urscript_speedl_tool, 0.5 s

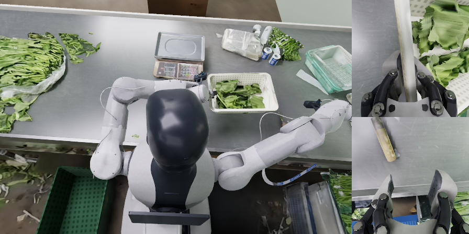R 749 990 460, 12 98 17, 99 -10 -8, 63. L 224 941 635, 48 72 50, 85 -53 -5, 7. Camera 1117, 2 89 46, 100 -2 0

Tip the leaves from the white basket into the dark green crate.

speedl(in_tool([0.000, 0.000, 0.000, 0.00, 0.00, 0.00]), a=5) # right
rq_move(127) # right
speedl(in_tool([0.232, -0.151, -0.098, -0.02, 0.09, -0.15]), a=5) # left
rq_move(255) # left
